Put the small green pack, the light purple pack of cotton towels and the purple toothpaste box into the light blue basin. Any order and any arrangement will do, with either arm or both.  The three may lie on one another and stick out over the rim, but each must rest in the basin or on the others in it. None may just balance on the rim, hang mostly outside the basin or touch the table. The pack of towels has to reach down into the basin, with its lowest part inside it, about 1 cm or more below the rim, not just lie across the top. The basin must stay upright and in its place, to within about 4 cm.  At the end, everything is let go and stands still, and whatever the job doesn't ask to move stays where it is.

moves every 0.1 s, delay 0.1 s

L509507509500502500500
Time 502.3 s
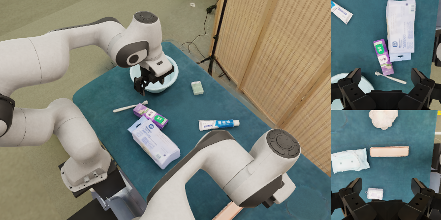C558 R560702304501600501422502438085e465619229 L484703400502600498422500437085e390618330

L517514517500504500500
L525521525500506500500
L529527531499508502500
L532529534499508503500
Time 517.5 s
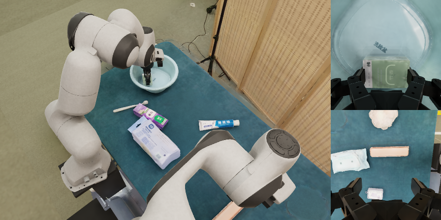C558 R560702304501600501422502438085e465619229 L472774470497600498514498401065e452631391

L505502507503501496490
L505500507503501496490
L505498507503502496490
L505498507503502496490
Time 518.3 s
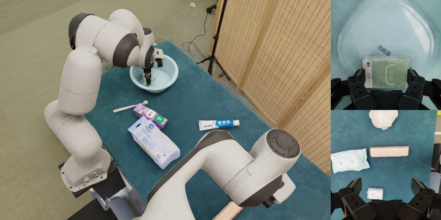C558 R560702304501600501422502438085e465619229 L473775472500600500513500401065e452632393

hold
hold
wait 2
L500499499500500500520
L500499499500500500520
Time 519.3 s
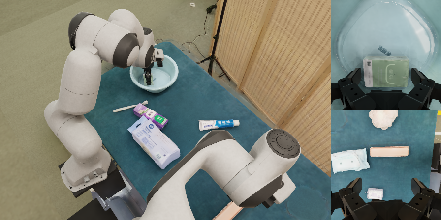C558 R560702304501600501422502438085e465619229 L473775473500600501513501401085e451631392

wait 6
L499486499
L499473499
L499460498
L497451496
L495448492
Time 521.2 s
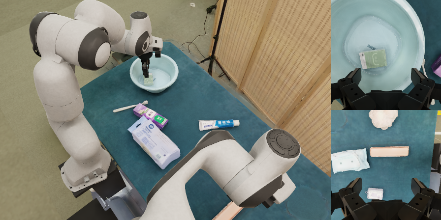C558 R560702304501600501422502438085e465619229 L473747459505600499495499400085e433616374

L489500450500519498500
L490500451501520498500
L492500452502520498500
L493499452502520498500
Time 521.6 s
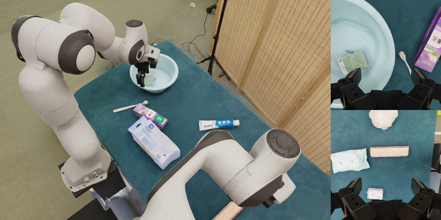C558 R560702304501600501422502438085e465619229 L471748445507600496476497403085e425613367

L494499452501520497500
L493499453501520497500
L493500454502520497500
L495499468502514498500
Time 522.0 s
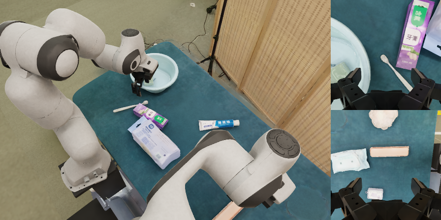C558 R560702304501600501422502438085e465619229 L470749431509599493458498409085e417611361

L496502470502513498500
L496503474502512499500
L496505476502512499500
L497505482502509499500
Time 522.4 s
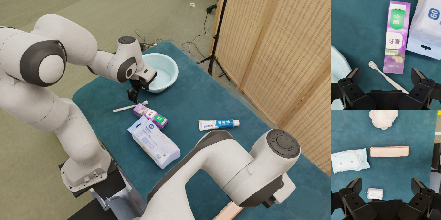C558 R560702304501600501422502438085e465619229 L469750422510599492448498415085e411611356

L498507489502506500500
L499509495502504500500
L499511498502503500500
L499512500502503500500
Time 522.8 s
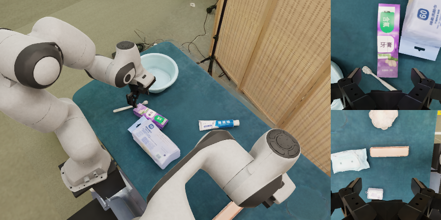C558 R560702304501600501422502438085e465619229 L468752418511599492444500417085e410611356

L499513501
L499514502
L499516502
L499515503
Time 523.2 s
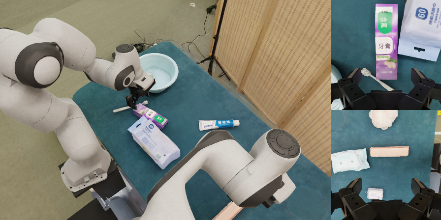C558 R560702304501600501422502438085e465619229 L468754417512599493442501418085e411611356

L499513504
L499510504
L499507505
L499506505
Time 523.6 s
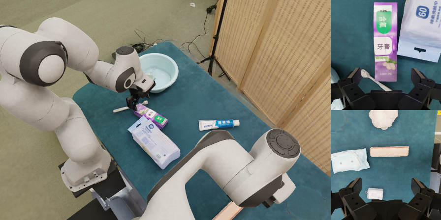C558 R560702304501600501422502438085e465619229 L468756417512599493442501418085e412611358

L499505505
L499505505
L500504504
L501502503
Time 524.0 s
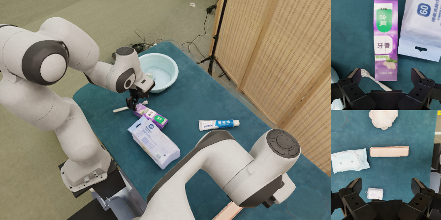C558 R560702304501600501422502438085e465619229 L468757417511599493442501418085e413611359

L501501503
L501499503
L501499502
hold
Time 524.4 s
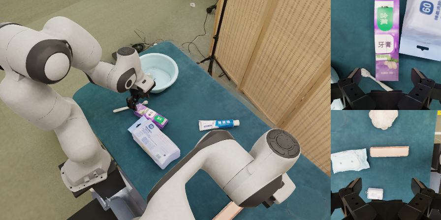C558 R560702304501600501422502438085e465619229 L468757418511599493442501418085e415611360

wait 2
L500499498
L500499498
L500499498
L500499498
L500499498
L500499498
L499511498
L499523497
L498532497
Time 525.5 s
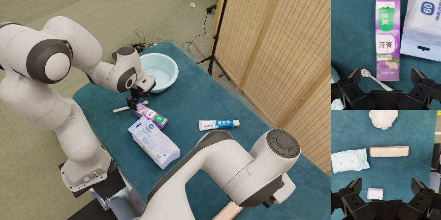C558 R560702304501600501422502438085e465619229 L469758418512599492443501418085e417612361

L496537499
L494536501502501504500
L494527504502501504500
L496521506502500503500
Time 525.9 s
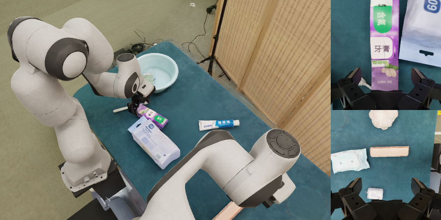C558 R560702304501600501422502438085e465619229 L468767415512599491442500418085e426613365

L499516508
L500513507
L500513506
L501513505502501502500
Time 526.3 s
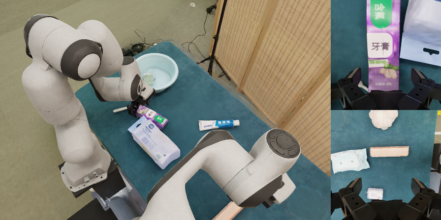C558 R560702304501600501422502438085e465619229 L468770416513599491443500418085e433614367

L500514504502501502500
L500514504502501502500
L499512505
L498509506
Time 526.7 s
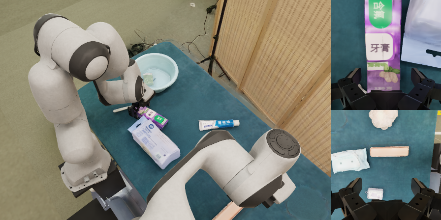C558 R560702304501600501422502438085e465619229 L468773416512599492442500418085e438615368

L498506506
L498504506
L498502506
L498502505
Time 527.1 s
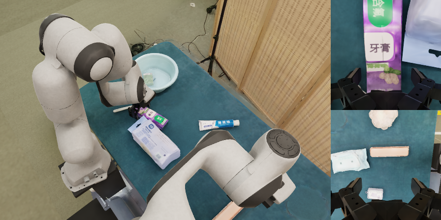C558 R560702304501600501422502438085e465619229 L468774416511599493442500419085e440616369

L499502504
L499501502
hold
hold
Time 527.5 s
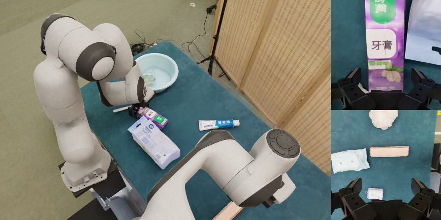C558 R560702304501600501422502438085e465619229 L468775417511599493442501418085e441617370

hold
hold
L500500499500500500460
L500500499500500500460
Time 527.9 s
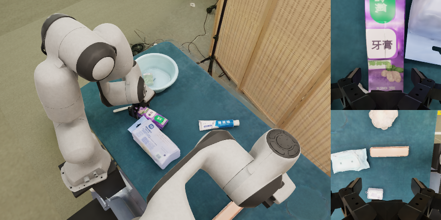C558 R560702304501600501422502438085e465619229 L468775417511599493442501418076e441617370

L500500499500500500460
L500500500500500500460
L500500500500499500460
L499498499500500500460
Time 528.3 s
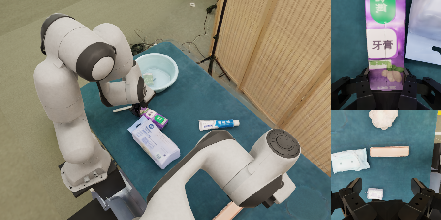C558 R560702304501600501422502438085e465619229 L468775417511599493442501418046e441617370

L499499499500500501460
L499499499500500501460
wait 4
L501484500
L502470502
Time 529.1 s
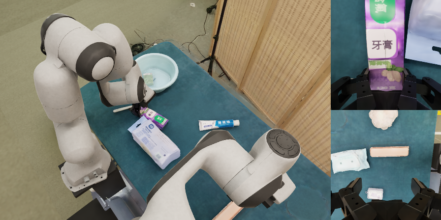C558 R560702304501600501422502438085e465619229 L468775418510599493441500419046e438616369

L503456502
L505446496498498496490
L506440491497498494490
L505438490497498494490
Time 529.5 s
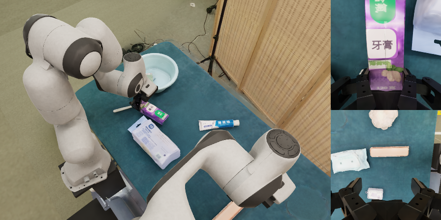C558 R560702304501600501422502438085e465619229 L469764422506600495441499419046e427613366

L503440496498500495490
L502444502499502497490
L503451513499505498490
L503458523499508500490
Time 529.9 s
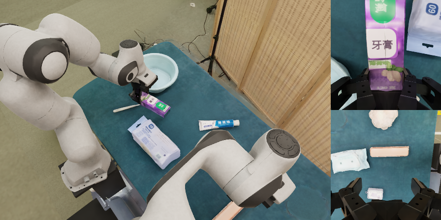C558 R560702304501600501422502438085e465619229 L471749424511599493440501420046e412611359

L503469534500511501490
L502479541500514502490
L500489546499516502490
L501497548498516503490
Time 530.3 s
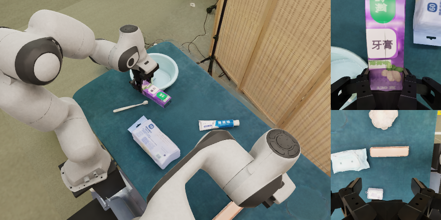C558 R560702304501600501422502438085e465619229 L472740436512599493429504429046e413612360

L504502548498516503490
L507504548498516503490
L508504548498516503490
L508503549498516503490
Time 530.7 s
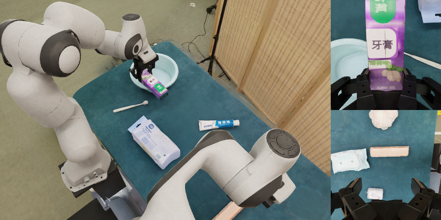C558 R560702304501600501422502438085e465619229 L473740449510599492420503440046e422613366

L508501549498516503490
L507500550498516502490
L506499550498516502490
L504499551498516502490
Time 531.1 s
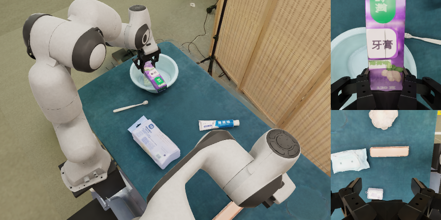C558 R560702304501600501422502438085e465619229 L476741465507599491410502457046e436617375

L503499551498516502490
L504499551497516501490
L505507548497514501490
L505514545497513501490
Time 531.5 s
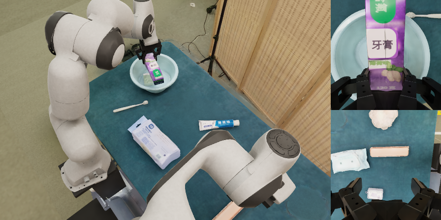C558 R560702304501600501422502438085e465619229 L476742477505599490404502471046e445623383

L504527534498510501490
L503536523498507501490
L502539513498503500490
L501535508
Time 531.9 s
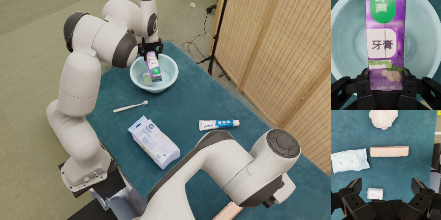C558 R560702304501600501422502438085e465619229 L477754485502599488402500479046e452631392

L500527506
L500513506
L500507506
L501503506
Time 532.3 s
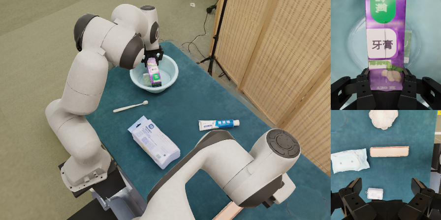C558 R560702304501600501422502438085e465619229 L477762485502599487402499480046e455635395

L501503505
L501504505
L501505505
L500504505
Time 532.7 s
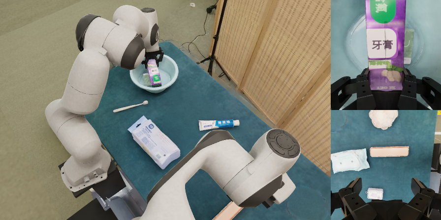C558 R560702304501600501422502438085e465619229 L477765485502599487402500480046e456637396

L500504505
L500504505
L501501505
L501498505
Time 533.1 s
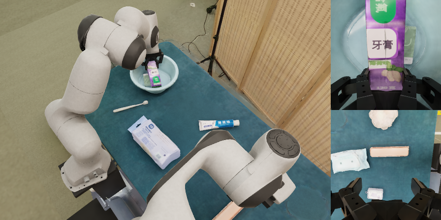C558 R560702304501600501422502438085e465619229 L477768485502599487402500480046e456638397

L501495505
L501494505
L501494505
L501494504
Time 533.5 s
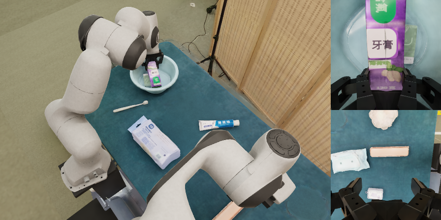C558 R560702304501600501422502438085e465619229 L477768486503599488402500479046e456638398

L500495502
L500496500
L500497499
L499498498
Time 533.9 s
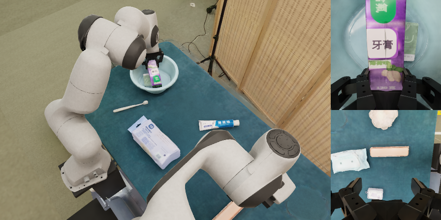C558 R560702304501600501422502438085e465619229 L478767487503599488402501479046e456638398

L499498498
L499498498
L499498498
L499498498
L499498498
L499498498
L499498498
L499499498
L499499497
L499500498
L499500498
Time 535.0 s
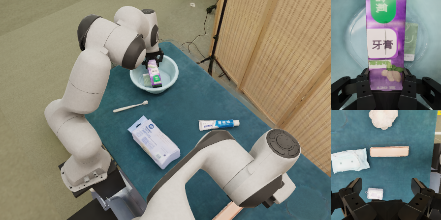C558 R560702304501600501422502438085e465619229 L478767487504599488402501479046e456638398

hold
hold
L499500499500501501540
L500500499500501501540
L500500500500500501540
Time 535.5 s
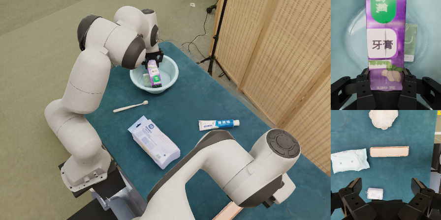C558 R560702304501600501422502438085e465619229 L477767486504599488402501479059e456638398

L500500500500500501532
L500501500500500501520
L499502500500500501509
L499502500
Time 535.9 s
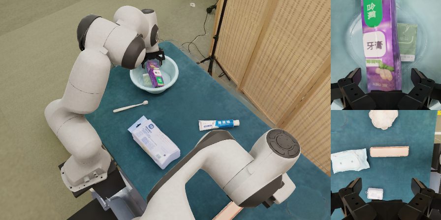C558 R560702304501600501422502438085e465619229 L478766486504599487402501479085e456638397

L499502500
L499502500
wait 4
R489506507500494499500 L500487501
R477512514500488498500 L500473501
R466517521500482497500 L501459499
R460520525500479496500 L503449498500500499500
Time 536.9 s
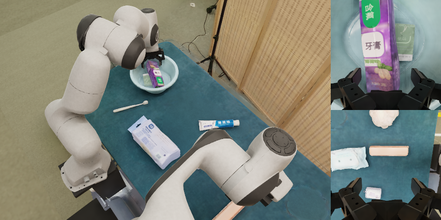C558 R557704306502600499427501432085e465619228 L477763486502599487402499480085e455636396

R457521525501478496500 L505447489499502498500
R457520524502478496500 L506450481498504498500
R458520523502478496500 L507463468497507497500
R459519523503478496500 L509474458497509497500
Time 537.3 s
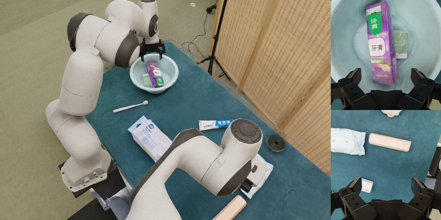C558 R544710314505600498443502418085e466620225 L478749483502599486401500484085e451630391

R459519523502479497500 L509486451496511497500
R459519523502478497500 L510494448496513496500
R459520523502478497500 L510497447496514496500
R459520524502478497500 L510498448496514495500
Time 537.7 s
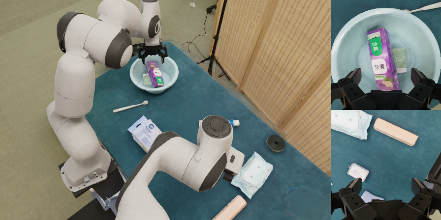C558 R533716321509600500461503408085e467621221 L481747470502598481400501495085e447624384

R459521524502478497500 L510498449497514495500
R460521524501478498500 L510497451497514495500
R460522525501478498500 L511496452498514495500
R460523526500478499500 L511496453498514495500
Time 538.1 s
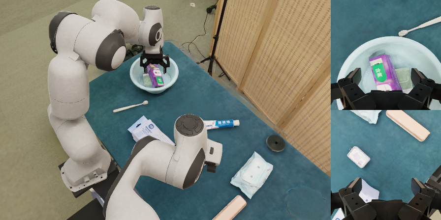C558 R521721327513599503482505402085e470621220 L484747455501597475400503507085e443621379

R460525527500478499500 L511497453498514494500
R459526528499478499500 L511497453498514494500
R458526528499478499500 L511497454498514494500
R458526528499478499500 L511497454499514494500
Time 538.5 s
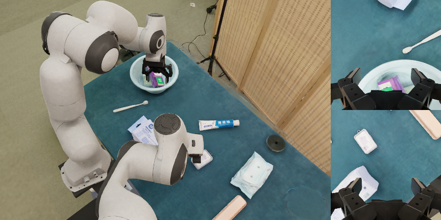C558 R510727334516599506503506400085e474618223 L487748441501595470402507520085e440618375

R458525528499478499500 L512497455499514494500
R458524529498478499500 L512497455499514494500
R459523530498478499500 L512497455499514494500
R459523531498478499500 L512498455499514494500
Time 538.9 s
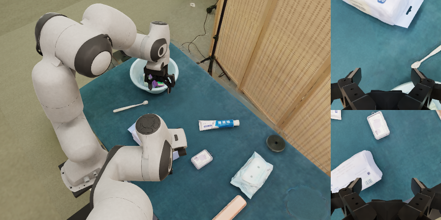C558 R498733341516598509523505403085e477615231 L490748427499594466406511533085e437616371

R459523531498478498500 L512498455499513494500
R459524531498477498500 L513498455498513494500
R458525531498477498500 L513498455498513493500
R457525531498477498500 L514498455498513493500
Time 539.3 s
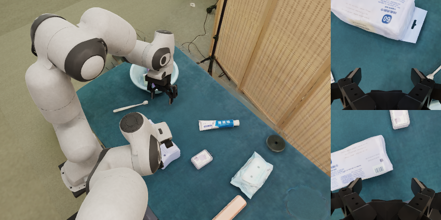C558 R486739348518598512543503410085e479613242 L492749413495593463412514545085e435614367

R458526531498478499500 L515498454497512492500
R460527531498480499500 L516497454497512492500
R472521525498487500500 L514497467498508493500
R479525521498491501500 L513497470498507493500
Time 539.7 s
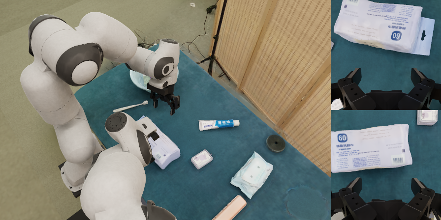C558 R475745354519597515562500421085e482612254 L495749400492591460419517556085e434614364

R485527517499494501500 L513497473498506493500
R487528515500495501500 L513497473498506493500
R488523511499497502500 L511497480499504493500
R490515509499498503500 L511497482499504494500
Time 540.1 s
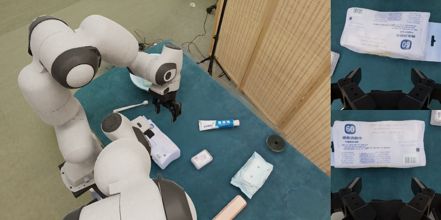C558 R472752356518597514566498425085e485612264 L497750392491591459423520561085e433613362

R493508509 L510496485499503494500
R495503508 L511496485499503494500
R496501507 L511496486499502494500
R496501506 L510496486499502494500
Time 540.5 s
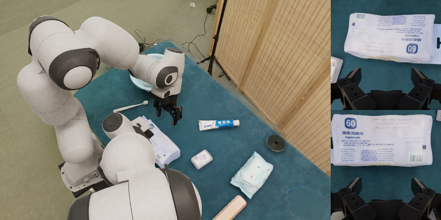C558 R471753357517597514567499426085e487613268 L498750389490590458426521564085e433613362

R497502505 L510497487499502494500
R498503503 L510497488499502494500
R499503502 L510497488499501494500
R499502501 L509496491499500494500
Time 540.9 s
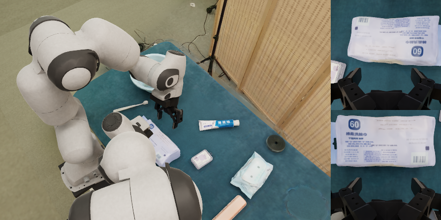C558 R471753358517598515567500426085e487613269 L498750386489590457428523566085e433613361

L508496494499500495500
L508496496500499495500
L508496497500499495500
L508496497500499495500
